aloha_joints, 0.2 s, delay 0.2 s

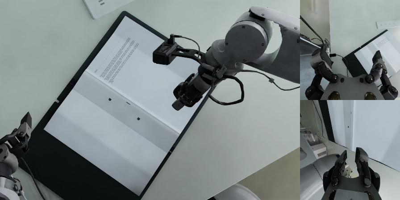R joints -50 -44 36 -91 2 1 66, 349 -109 86, -10 65 -75, 36 -68 -64, 26. L joints 89 -85 -94 -126 78 -6 -64, 459 247 235, 80 -11 -58, -12 -99 3, 121. Camera 241 28 929, 17 -9 -98, -48 -88 0
[1.546, -1.490, -1.637, -2.203, 1.357, -0.099, -1.121, 1.00, -0.864, -0.768, 0.634, -1.586, 0.033, 0.009, 1.148, 0.21]

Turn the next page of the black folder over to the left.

[1.546, -1.490, -1.637, -2.203, 1.357, -0.099, -1.121, 1.00, -0.821, -0.759, 0.655, -1.391, 0.096, -0.167, 1.249, 0.21]
